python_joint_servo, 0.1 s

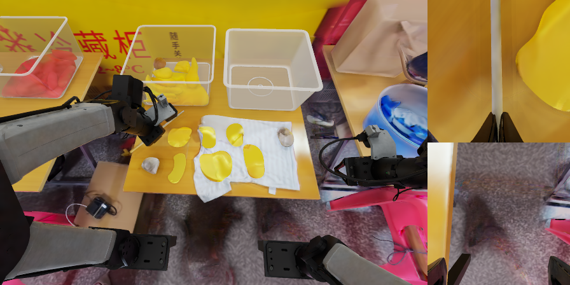R joints -41 77 46 -45 -15 -45, 224 -364 71, 35 5 -94, 11 -99 -1, 75. L joints -2 93 50 -24 3 44, 349 210 35, 39 -7 -92, -68 -70 -24, 5. Camera 58 -4 547, 44 4 -90, 4 -100 -2
right.servo_j([-0.711, 1.338, 0.804, -0.792, -0.265, -0.785])
right.gripper.move(0.075)
left.servo_j([-0.031, 1.627, 0.881, -0.427, 0.058, 0.774])
left.gripper.move(0.005)

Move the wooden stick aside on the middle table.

right.servo_j([-0.731, 1.342, 0.821, -0.803, -0.299, -0.836])
right.gripper.move(0.076)
left.servo_j([-0.061, 1.675, 0.966, -0.409, 0.110, 0.984])
left.gripper.move(0.000)
